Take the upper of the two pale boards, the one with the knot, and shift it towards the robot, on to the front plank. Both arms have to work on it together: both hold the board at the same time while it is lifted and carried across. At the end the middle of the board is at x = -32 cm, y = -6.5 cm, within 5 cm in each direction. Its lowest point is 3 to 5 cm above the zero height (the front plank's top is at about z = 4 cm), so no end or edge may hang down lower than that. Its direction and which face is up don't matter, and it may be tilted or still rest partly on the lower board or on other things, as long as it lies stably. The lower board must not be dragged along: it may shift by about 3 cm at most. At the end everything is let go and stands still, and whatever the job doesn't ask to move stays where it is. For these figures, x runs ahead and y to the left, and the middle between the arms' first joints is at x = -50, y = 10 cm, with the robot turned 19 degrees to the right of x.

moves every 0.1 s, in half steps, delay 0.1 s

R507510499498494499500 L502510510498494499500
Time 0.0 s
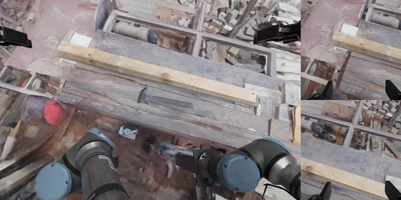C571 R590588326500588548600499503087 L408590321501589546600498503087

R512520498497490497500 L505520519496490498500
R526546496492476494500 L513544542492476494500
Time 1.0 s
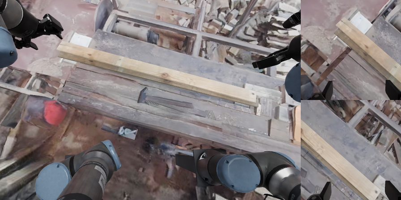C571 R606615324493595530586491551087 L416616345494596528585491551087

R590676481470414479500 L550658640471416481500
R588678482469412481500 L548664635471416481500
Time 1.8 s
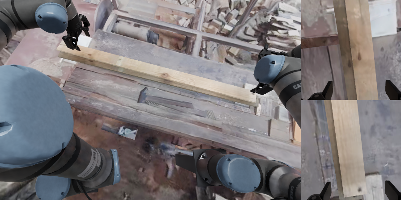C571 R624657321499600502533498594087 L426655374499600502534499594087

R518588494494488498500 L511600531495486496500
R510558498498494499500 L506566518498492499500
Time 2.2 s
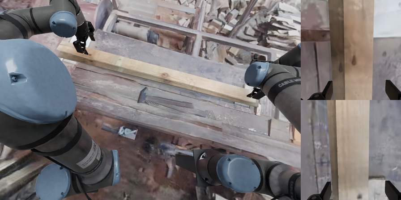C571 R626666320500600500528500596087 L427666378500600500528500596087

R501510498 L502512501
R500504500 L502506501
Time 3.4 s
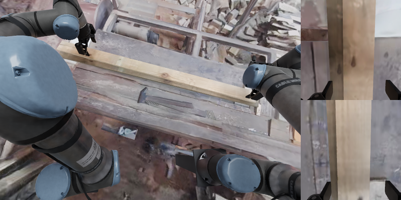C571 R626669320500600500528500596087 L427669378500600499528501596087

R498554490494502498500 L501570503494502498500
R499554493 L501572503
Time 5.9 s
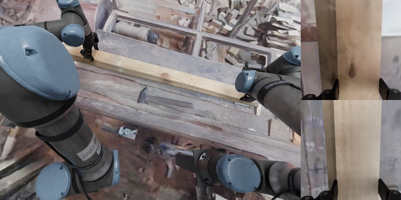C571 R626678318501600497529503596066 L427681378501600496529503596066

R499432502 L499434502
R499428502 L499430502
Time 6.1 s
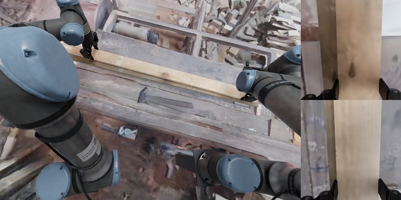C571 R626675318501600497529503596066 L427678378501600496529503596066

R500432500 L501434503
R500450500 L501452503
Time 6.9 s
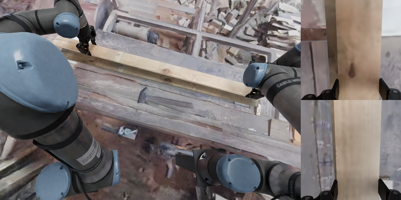C571 R626667318501600497528503596066 L427670378501600497529503596066

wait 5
R502500490 L502500490
R504500480 L502498479
R508502456 L506498455
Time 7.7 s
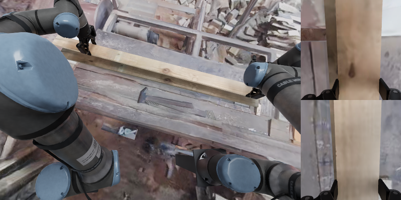C571 R626666318501600498529502596066 L428670378501600497529503596066

R512502436503500499490 L511498433503500499490
R517502407 L515496402
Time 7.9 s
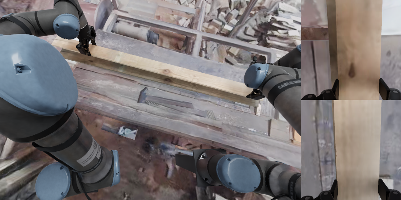C571 R627666316500600498528502596066 L428670375501600497529502596066

R522502386504500500490 L519496378505498498490
R526502366505498498490 L522494355507498499490
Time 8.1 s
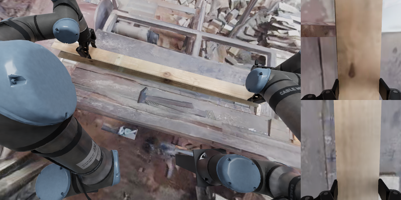C571 R628666310501600499528501596066 L429669370501600498529501596066

R528502351507498499490 L525494337507498499490
R530504341507498499490 L524494328507498499490
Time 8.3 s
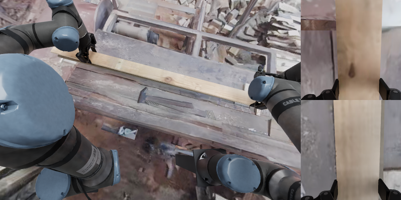C571 R629666302501600500528500596066 L430669361501600500528500596066

R530504335507498499490 L527494322506498500490
R531504333507498499490 L525494320506498500490
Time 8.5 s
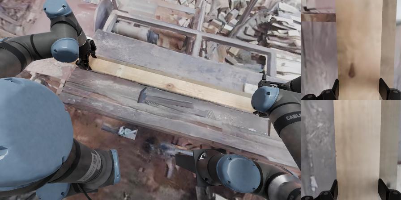C571 R631666293501600502528498596066 L432668350502600501528498596066

R531504333507498499490 L526494318506498500490
R531504333507498499490 L526496318506498500490
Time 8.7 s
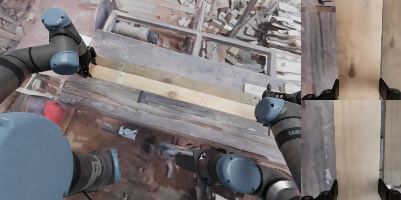C571 R633666283501600503527496596066 L434667340502600503528497596066

R531504333505498498490 L526496318506498500490
R526516344 L525514332
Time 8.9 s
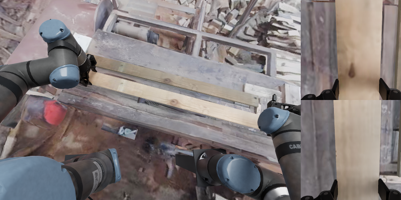C571 R635666273501600505527495596066 L435667329502600505527495596066

R523530356 L522530349
R517550392 L516550390
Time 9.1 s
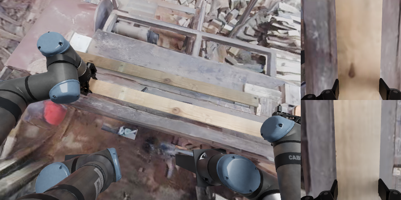C571 R637667263502600506527494596066 L437667319502600506527494596066

R510564428 L511564427
R506560459 L507560457
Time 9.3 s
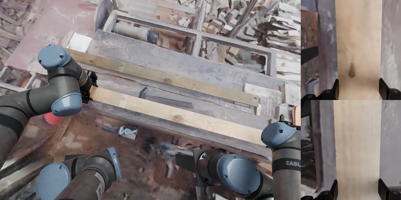C571 R638670257502600506527494596066 L438670313501600506527494596066

R503554477 L503554477
R501542487 L501542487
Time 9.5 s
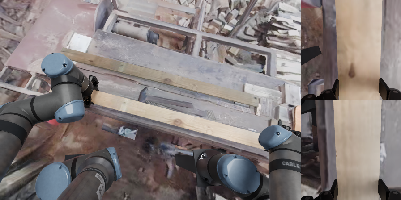C571 R638674255502600506527493596067 L438674311501600507527493596067

R499534491 L500536489
R500500500 L500500500500500500490
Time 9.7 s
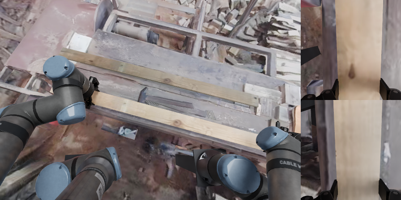C571 R638676255502600506527494596067 L438674311501600507527493596067

R500500500 L500500500
R500496500 L500494500
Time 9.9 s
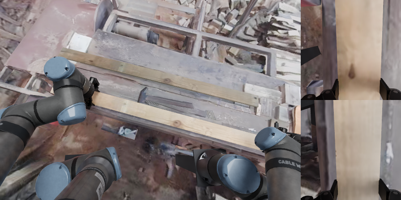C571 R638676255502600506527494596067 L438675311501600507527493596067

L500494500
L500496500
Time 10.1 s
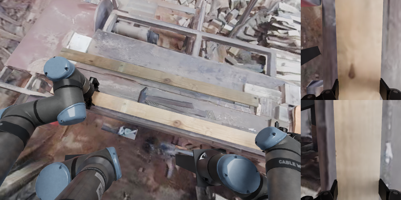C571 R638676255502600506527494596067 L438674311501600507527493596067

hold
hold
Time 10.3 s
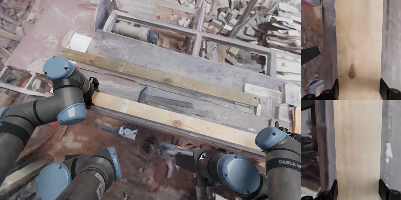C571 R638676255502600506527494596066 L438674311501600507527493596067

hold
R499498493 L499498491
R496496488 L498496484
R494498482 L498502480498500499490
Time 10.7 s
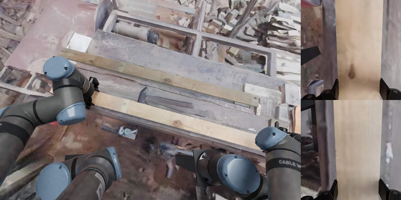C571 R638676254502600506527494596066 L438674311501600507527493596067

R493502480 L497510475
R494506482 L498518480
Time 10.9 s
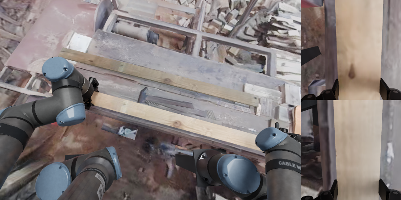C571 R638676253502600506527494596066 L437674309501600507527493596067

R496510488 L500522485496500498490
R496512494 L500524489
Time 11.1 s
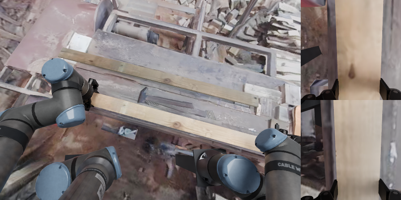C571 R637676252502600505527494596066 L437675308501600507527493596067

R497514497 L500522494
R498512499 L502518494
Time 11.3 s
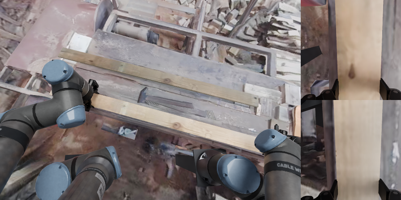C571 R637677252502600505527494596066 L437676308501600506527493596067

R498508499 L502514494
R500506500 L502510494
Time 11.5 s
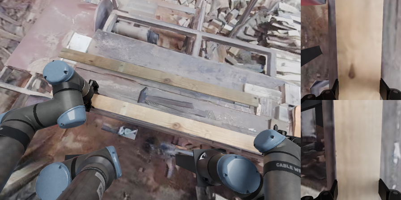C571 R637677252502600505527494596066 L437677308502600506527494596067

L502508496
L502506496
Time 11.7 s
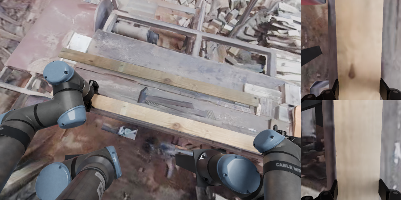C571 R637677252502600505527494596066 L437677308502600506527494596067

L502506496
L502504496
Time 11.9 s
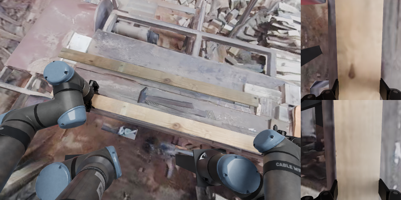C571 R637678252502600505527494596066 L437677308502600506527494596067

L502502496
hold
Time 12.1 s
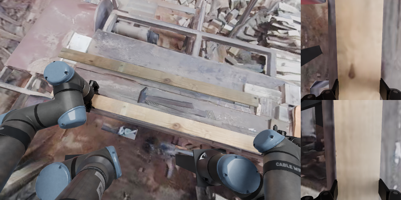C571 R637678252502600505526494596066 L437677308502600506527494596067

hold
hold
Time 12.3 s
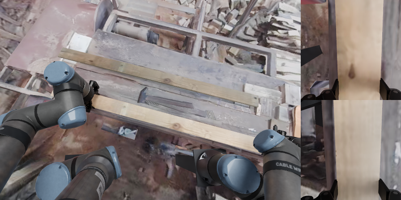C571 R637678252502600506526494596066 L437677308502600506527494596067

R497500501502500501521 L501500498498500499521
R497500501502500501521 L501500498498500499521
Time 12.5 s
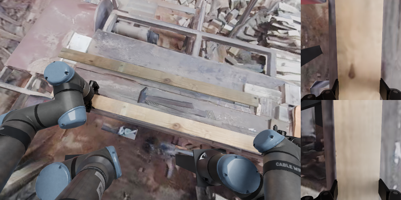C571 R637678252502600506527494596066 L437677308502600506527494596067

R497500501502500501521 L501500498498500499521
R497500501502500501521 L502500501500500500521
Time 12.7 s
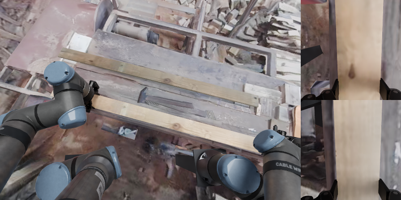C571 R637678252502600507527493596074 L437678307502600505527495596069

R501498498500500500513 L500498504502500501518
L500498504
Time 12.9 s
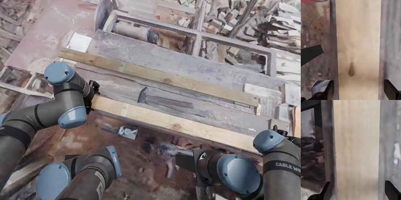C571 R637678252502600507527493596087 L438678307502600505527495596087

L498496504
hold
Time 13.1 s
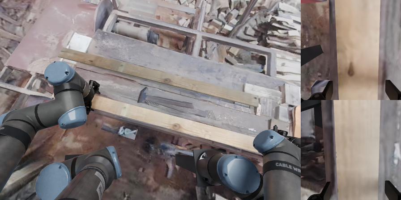C571 R637678252502600507527493596087 L438678307502600505527494596087

hold
hold
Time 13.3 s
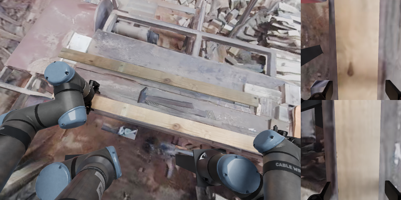C571 R637678252502600507527493596087 L438678307502600505527494596087

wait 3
R500490500 L500492500
R500480500 L500480500
R500454500 L500456500
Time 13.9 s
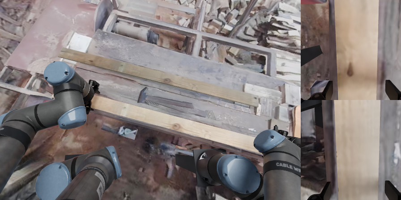C571 R637677252502600506527493596087 L437677308502600506527494596087

R500432500 L500432500
R500402500 L501402498
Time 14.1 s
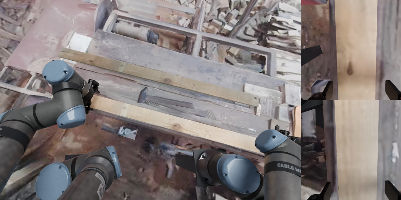C571 R637674252502600506527493596087 L437674308502600506527494596087

R498380499 L501380498
R498374499 L501374498
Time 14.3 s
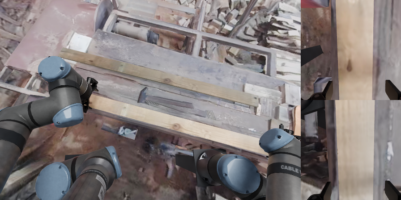C571 R637668252502600506527493596087 L437668308502600506527494596087

R498376499 L501376498
R498398499 L501398498
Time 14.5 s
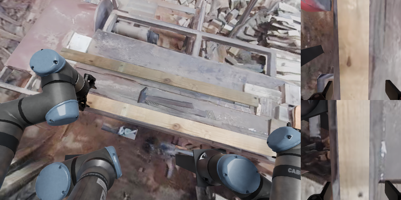C571 R637660252502600506527493596087 L437660308502600506527494596087

R498418499 L503418499
R498446499 L503446499
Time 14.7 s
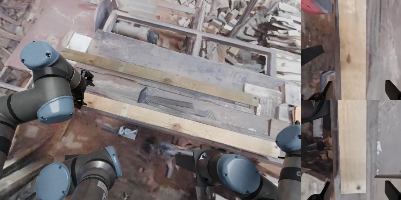C571 R637654252502600506527493596087 L437654308502600506527494596087

R498468499 L503468499
R498484499 L503484499
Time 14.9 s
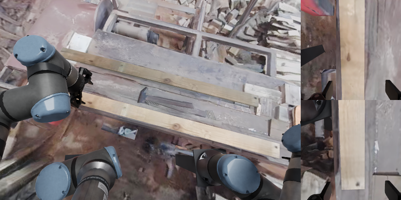C571 R637651252502600506527493596087 L437651308502600506527494596087

R500492500 L501492498
hold
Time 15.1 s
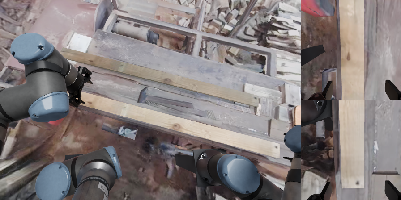C571 R637650252502600506527493596087 L437650308502600506527494596087

hold
hold
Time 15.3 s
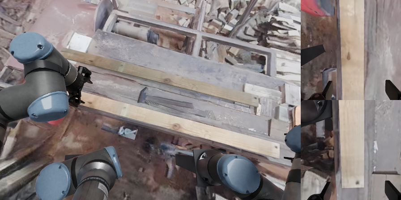C571 R637650252502600507527493596087 L437649308502600506527494596087

hold
L500504500
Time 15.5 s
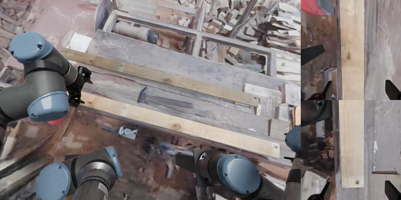C571 R637650252502600507527493596087 L437649307502600506527494596087

L500504500
hold
hold
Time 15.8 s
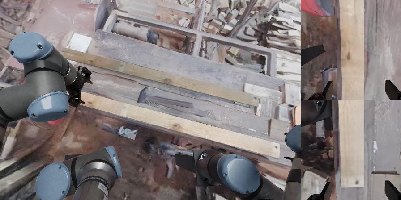C571 R637650252502600507527493596087 L437650308502600506527494596087

hold
hold
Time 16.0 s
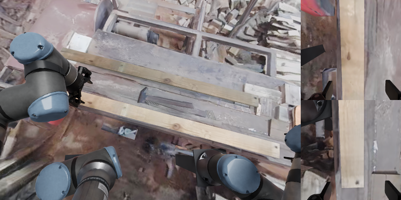C571 R637650252502600507527493596087 L437650308502600506527494596087

hold
hold
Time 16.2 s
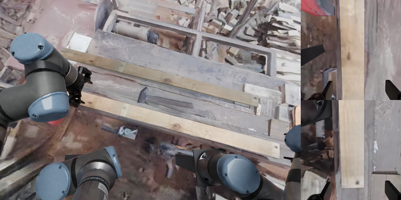C571 R637650252502600506527493596087 L437650307502600506527494596087

hold
hold
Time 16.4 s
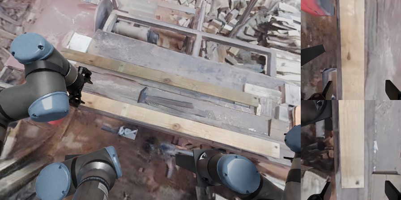C571 R637650252502600507527493596087 L437650307502600506527494596087

hold
hold
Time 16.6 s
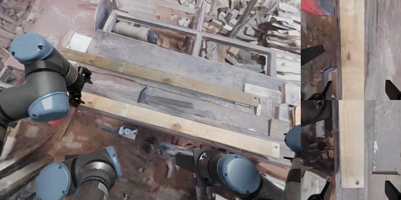C571 R637650252502600506527493596087 L437650307502600506527494596087

hold
hold
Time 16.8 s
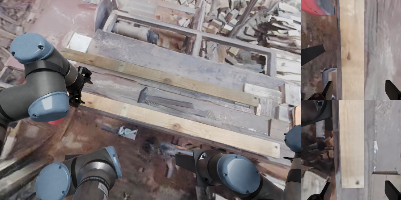C571 R637650252502600506527493596087 L437650307502600506527494596087

hold
hold
